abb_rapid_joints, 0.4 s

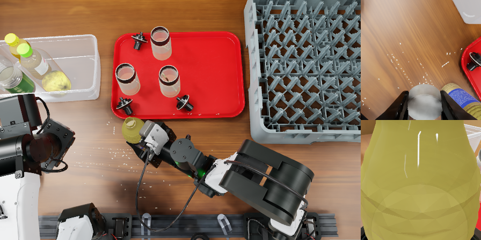R joints 57 111 31 67 1 -1, 238 133 93, 51 82 -24, 85 -53 1, 64. L joints 15 57 58 -72 0 -45, 193 296 192, 32 7 -94, 81 -53 24, 29. Camera 18 5 889, 31 1 -95, -1 -100 -2
T_ROB_R: MoveAbsJ [57.4,110.8,30.5,67.4,0.5,-1.3], vmax, fine, tool0;
T_ROB_R: g_MoveTo 63.6;
T_ROB_L: MoveAbsJ [15.1,56.7,57.7,-71.5,-0.4,-45.1], vmax, fine, tool0;
T_ROB_L: g_MoveTo 29.2;

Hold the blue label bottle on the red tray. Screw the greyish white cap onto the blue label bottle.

T_ROB_R: MoveAbsJ [57.7,109.8,30.4,65.1,0.4,-1.1], vmax, fine, tool0;
T_ROB_R: g_MoveTo 22.6;
T_ROB_L: MoveAbsJ [14.0,57.4,58.9,-72.3,-0.6,-50.0], vmax, fine, tool0;
T_ROB_L: g_MoveTo 0.0;
